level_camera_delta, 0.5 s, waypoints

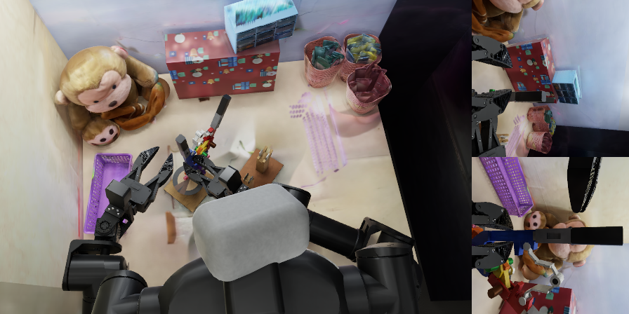R -158 1076 394, -75 26 60, 63 1 78, 18. L -209 959 375, 42 23 88, 89 8 -44, 35. Camera 1266, -2 93 35, 100 2 0

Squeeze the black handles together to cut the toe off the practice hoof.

R500500500500500500482 L519488499506511489501
